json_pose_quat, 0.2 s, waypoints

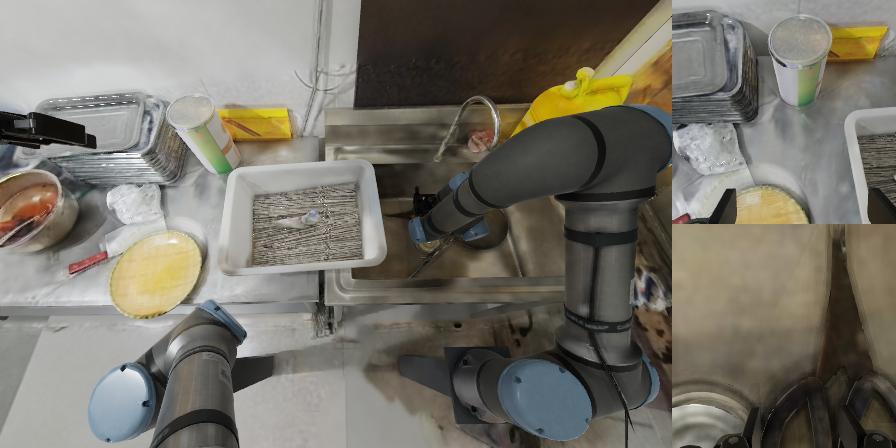R 537 -345 -216, 6 15 -99, 100 -5 6, 56. L 381 421 427, 49 0 -87, -2 -100 -1, 88. Camera 80 -8 757, 42 0 -91, -1 -100 -1
{"right": {"position": [0.537, -0.345, -0.216], "rotation": [0.031, -0.720, -0.690, -0.075], "gripper": 0.056}, "left": {"position": [0.381, 0.421, 0.427], "rotation": [0.002, -0.968, 0.010, -0.252], "gripper": 0.088}}

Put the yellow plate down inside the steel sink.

{"right": {"position": [0.533, -0.340, -0.202], "rotation": [0.034, -0.721, -0.688, -0.072], "gripper": 0.058}}
